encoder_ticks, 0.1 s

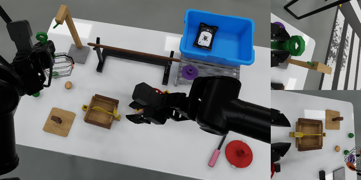R joints -69 -36 92 -112 -60 43 10, 366 80 160, 6 64 -76, 100 -10 0, 36. L joints -6 22 19 -123 57 72 44, 527 415 254, 76 30 -57, 35 -94 -2, 20. Camera 142 22 896, 39 7 -92, 18 -98 0
1258,1637,3096,771,1368,2534,2158,36,1985,2295,2260,651,2696,2865,2551,20

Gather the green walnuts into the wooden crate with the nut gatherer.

1260,1616,3069,745,1370,2555,2169,36,1998,2283,2256,640,2682,2843,2560,7
